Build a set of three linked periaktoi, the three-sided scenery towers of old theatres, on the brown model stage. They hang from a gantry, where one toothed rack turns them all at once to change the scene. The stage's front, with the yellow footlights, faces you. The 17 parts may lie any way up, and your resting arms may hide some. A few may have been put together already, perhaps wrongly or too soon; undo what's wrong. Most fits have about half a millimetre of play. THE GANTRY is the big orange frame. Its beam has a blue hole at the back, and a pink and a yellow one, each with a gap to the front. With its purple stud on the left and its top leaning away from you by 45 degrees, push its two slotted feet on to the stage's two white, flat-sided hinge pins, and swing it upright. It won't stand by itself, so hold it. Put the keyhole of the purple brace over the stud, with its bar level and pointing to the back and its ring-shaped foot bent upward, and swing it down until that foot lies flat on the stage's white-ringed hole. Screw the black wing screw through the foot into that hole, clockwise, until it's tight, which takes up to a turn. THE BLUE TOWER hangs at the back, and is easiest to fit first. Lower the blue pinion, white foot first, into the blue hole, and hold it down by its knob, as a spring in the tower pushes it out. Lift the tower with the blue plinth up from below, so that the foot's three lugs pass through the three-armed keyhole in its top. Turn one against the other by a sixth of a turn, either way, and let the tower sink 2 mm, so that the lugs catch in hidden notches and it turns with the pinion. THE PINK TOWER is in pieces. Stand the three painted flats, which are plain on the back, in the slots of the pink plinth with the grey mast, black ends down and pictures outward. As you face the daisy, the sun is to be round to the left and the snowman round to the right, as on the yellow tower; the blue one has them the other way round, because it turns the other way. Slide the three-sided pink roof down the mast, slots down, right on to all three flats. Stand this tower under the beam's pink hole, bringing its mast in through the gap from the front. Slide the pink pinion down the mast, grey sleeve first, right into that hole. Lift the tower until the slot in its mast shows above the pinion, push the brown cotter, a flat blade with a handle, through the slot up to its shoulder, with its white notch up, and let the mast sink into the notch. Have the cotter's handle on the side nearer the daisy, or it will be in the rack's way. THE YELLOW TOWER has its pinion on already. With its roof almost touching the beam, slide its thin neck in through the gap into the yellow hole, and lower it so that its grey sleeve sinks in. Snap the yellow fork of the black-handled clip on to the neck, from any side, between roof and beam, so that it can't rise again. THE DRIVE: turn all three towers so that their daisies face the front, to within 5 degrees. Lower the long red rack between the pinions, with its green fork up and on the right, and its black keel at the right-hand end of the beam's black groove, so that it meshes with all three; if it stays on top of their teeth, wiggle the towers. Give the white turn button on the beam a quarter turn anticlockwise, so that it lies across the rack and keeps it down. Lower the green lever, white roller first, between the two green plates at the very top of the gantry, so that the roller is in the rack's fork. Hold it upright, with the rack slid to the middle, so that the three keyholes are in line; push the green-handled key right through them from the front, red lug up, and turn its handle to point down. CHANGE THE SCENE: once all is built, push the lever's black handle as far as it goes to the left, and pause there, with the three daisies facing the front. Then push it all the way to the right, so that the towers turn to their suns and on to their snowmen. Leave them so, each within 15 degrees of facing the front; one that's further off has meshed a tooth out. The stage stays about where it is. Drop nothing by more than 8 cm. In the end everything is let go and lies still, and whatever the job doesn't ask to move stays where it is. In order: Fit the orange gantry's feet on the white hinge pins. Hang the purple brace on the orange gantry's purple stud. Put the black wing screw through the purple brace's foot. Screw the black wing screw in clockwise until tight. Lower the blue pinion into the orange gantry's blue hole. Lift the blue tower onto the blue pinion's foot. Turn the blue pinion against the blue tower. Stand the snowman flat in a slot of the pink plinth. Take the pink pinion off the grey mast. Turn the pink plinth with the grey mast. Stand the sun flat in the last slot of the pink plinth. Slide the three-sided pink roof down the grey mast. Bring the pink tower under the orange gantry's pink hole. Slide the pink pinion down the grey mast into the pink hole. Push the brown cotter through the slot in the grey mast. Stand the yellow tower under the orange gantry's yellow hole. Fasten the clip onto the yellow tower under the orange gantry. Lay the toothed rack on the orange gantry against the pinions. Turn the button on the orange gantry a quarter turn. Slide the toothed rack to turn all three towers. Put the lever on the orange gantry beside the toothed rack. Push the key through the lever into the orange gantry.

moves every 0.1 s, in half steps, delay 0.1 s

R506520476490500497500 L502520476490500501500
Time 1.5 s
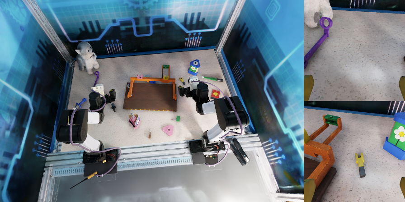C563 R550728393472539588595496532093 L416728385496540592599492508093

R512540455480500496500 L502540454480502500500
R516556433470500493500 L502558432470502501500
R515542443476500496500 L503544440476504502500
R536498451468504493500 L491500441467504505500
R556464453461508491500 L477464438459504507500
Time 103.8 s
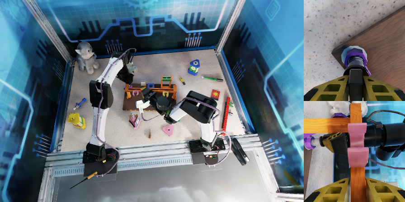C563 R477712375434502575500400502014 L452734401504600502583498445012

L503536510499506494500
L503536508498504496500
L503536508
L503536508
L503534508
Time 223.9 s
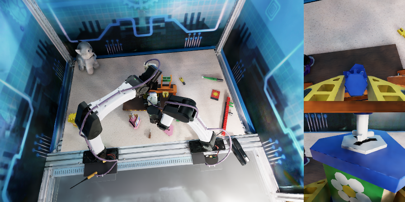C563 R490732379487509599599499513054 L491696382510572568599501484021

L510498499502520496490
L510498497502524496490
L510498497503524494490
L508498497503524494490
L508498497504524494490
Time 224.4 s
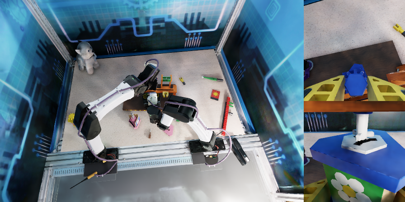C563 R490732379487509599599499513054 L492696382516573567597502475021

L508496495504526494490
L508498495504526496490
L506498497504522496490
L502498496504520496490
L500498496504518496490
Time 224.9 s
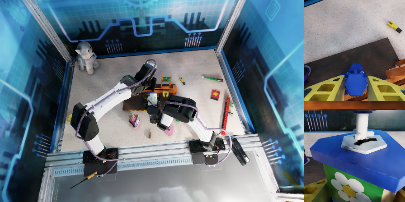C563 R490732379487509599599499513054 L492696382523572565594501465021

L498498498504518496490
L498498498502514496490
L500500498502510498490
L500498498504506498490
L500498498504506498490
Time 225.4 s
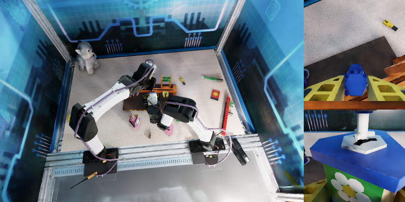C563 R490732379487509599599499513054 L492696382528572563592500460021

L500498498504506498490
L498498498504504498490
hold
hold
hold
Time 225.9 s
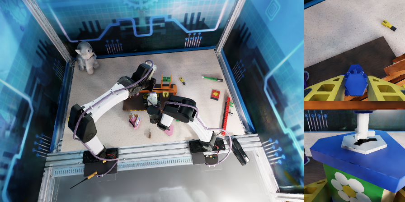C563 R490732379487509599599499513054 L492696381529571564591501458021

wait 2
R500498500
R500496500
R500494500
R498492500
R498492500
R498490500
R498488502
R500488502
R498486502
R498484502
R500484502
R500484502
R498484502
R500484502
R498484502
R498484502
R498484502
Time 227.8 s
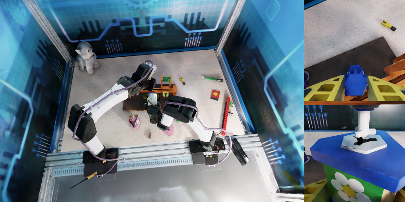C563 R490733379487510599599498514054 L492696381530571564590501457021

R498484502
R500488502
R500488502
R500490502
R498490502
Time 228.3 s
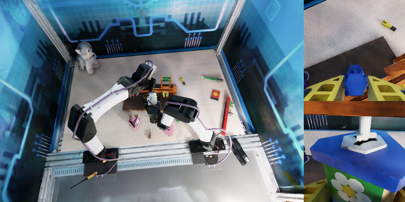C563 R490732379487510599599497514054 L492696382530571564590501457021

R498490502
R500490502
R498490502
R500490502
R500492502
R500492502
R500494502
R498494500
R498494500
R498494500
R500494500
R500494502
R500496502 L502504500
R500496500 L502504500
R498496500 L502504500
R498496500 L502504500
L502504500
L502504500
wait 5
R500498502
hold
R500496502
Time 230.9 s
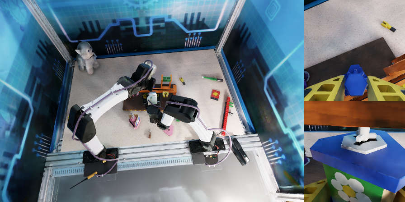C563 R490731379487510599599498513054 L492695381530570564591500458021

R500498502
hold
hold
R502500504
R502498504
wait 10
R500498500
R500496500
R500496500
R500494500
R500494500
R500494500
R500494500
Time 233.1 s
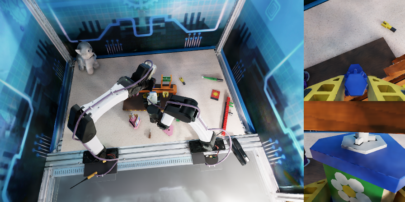C563 R490731379487510599599498514054 L492695382530570565591501458021

R500494500
R500496500
R502518498497502494490
R502520498497502494490
R502520500497502494490
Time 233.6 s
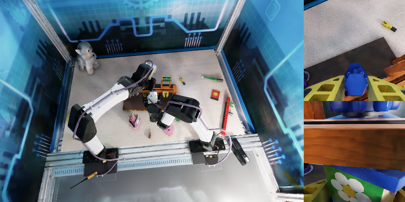C563 R490728380486507599599501514054 L492696382529571564591501458021

R502520500497502494490
R502520500497502494490
R502520500497502494490
R502518500497502494490
R504518500497502494490
R504518500497500494490
R504518500497500494490
R504518498497500494490 L500500500500498500490
R502516498497500494490
R502516498 L500500500500496500490
R502510500 L500500500
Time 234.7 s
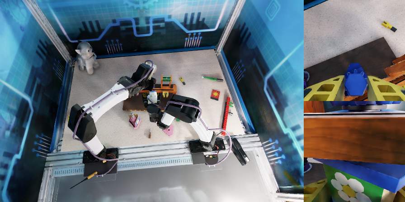C563 R490729380487508599599500513054 L492696382529571564591501458021

R502506500
R500506500
R500506498
R500506498
R500506500
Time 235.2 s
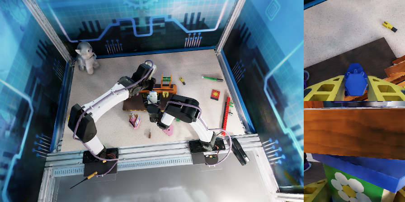C563 R490729380487509599599500513054 L492696382529571565591500459021

R500504500
R500504500
hold
hold
hold
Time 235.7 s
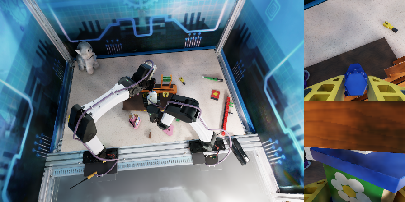C563 R490730380487510599599499513054 L492696382528571565592501460021

hold
hold
L502500500
L502502500
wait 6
R500496500
R500494500
R500494498
R500492498
R502490500
R502490500
R502488500
R500488498
R500488498
R500488500
R502488500
R502488500
R500488500
R500488498
R500488500
R500488500
R500488500503500506490
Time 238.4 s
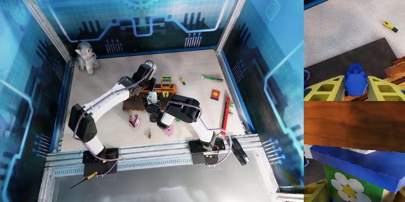C563 R491730379488511599599497513054 L492696382528571565592501460021

R500488500503500506490
R500488500503500506490
R500488500503500506490
R500490500503500506490
R500490500503500506490
R500492500
hold
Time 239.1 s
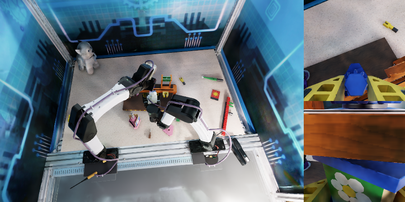C563 R490728380487509599599499513054 L492696382528571565592501460021

hold
R502504500
R502504500
R502504500
R502504498
R502504498
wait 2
L512500495500516500490
L523498490500534500490
L519498490500546498490
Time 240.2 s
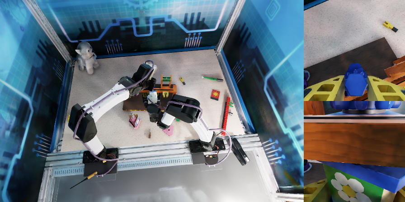C563 R490728379487509599599500514054 L492696382528571565591502458021

L513500489498552496490
L509500491499548494490
L507500493500542496490
L505498492500536496490
L505498492500534498490
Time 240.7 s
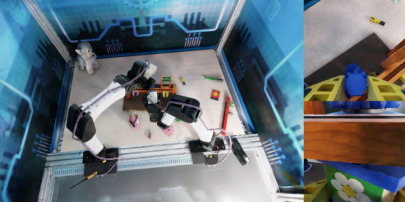C563 R490728379486509599599500514054 L492696382542571556579502438021

L505498490500532498490
L505498490500530498490
L505498490500530498490
L505498490500528498490
L503498490500528498490
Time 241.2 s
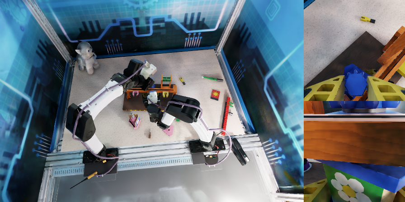C563 R490728379486509599599499514054 L493696381551570549568501427021

L503498490500530500490
L503498490498530500490
L503498490498530500490
L503498488498528500490
L503498488498528500490
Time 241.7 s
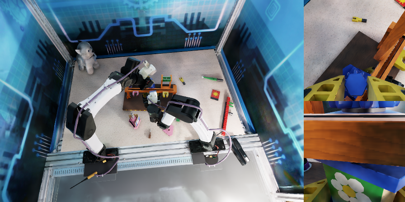C563 R490728379486509599599499514054 L493696381559569542557501418021

L503498488498528502490
L503498488498528502490
L501498488498528502490
L501498486498530502490
L501498486496530502490
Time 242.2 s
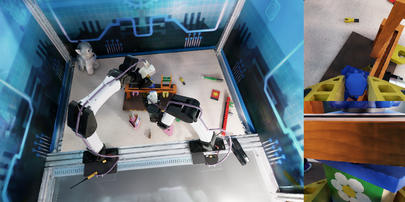C563 R490728379486509599599499514054 L493696381564569534546502411021

L499498486496530502490
L499498486496528502490
L499496484498528502490
L497496484498528502490
L497496484498528500490
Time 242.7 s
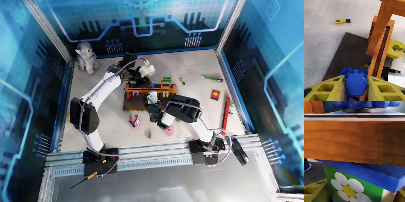C563 R490728379486509599599499514054 L493696380568569524532502405021

L498496482496528500490
L496496482496528502490
L497498488496524502490
L497500494496522502490
L497498494496516500490
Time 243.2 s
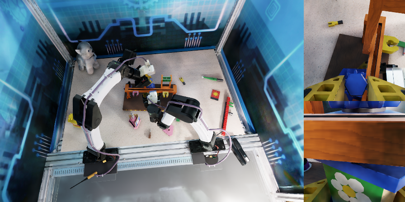C563 R490728379486509599599499514054 L493696380571569515519501402021

L498500498498514500490
L500502502498514502490
L500500502498512502490
L498500500500508502490
L498500500502506500490
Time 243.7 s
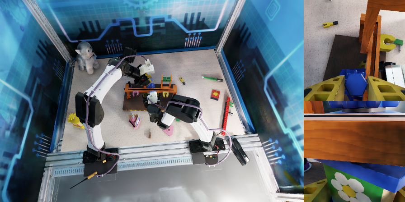C563 R490728379486509599599499514054 L493696380571569509513499401022

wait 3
R500502500
R500504500
R500504500
R500504500
R500506500
R500508500
R500508500
R500510500
R500510500
R500510500
R500510500
R500510500
R500508500
R500508500
R500508500
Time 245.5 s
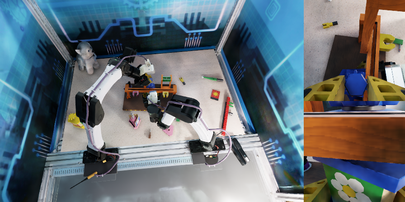C563 R490728379486509599599500514054 L493696380571569509512500401022

R500506500
R500506500
R500506500
R500506500
R500504500
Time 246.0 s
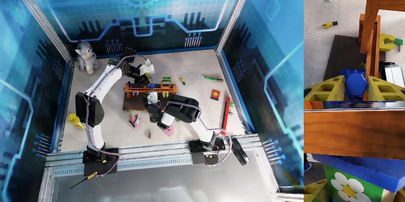C563 R490729379486508599599500514054 L493696380571569509512500401022

hold
hold
hold
hold
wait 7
R500500500500500500527
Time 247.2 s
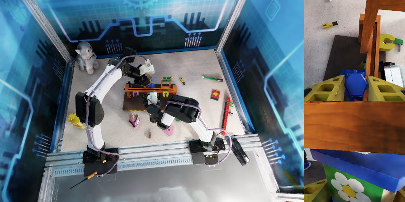C563 R490729379487509599599499514054 L494696380572569509512500401022

R500500500500500500527
R498500500500500500523
hold
hold
hold
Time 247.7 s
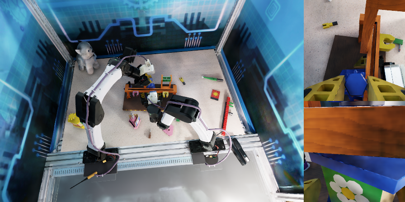C563 R491729380488508599599500512080 L494696380572569508512500401022

R505500484498502500500
R514496471500504500500
R518494457
R520492450
R519484463
R515472469501502508500
R513468471501502508500
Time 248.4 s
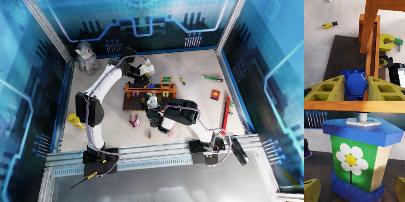C563 R491732372488510599599496512080 L494696380572569508512500401021

R511468469501500508500
R508476475
R512484479
R514484481
R512484479
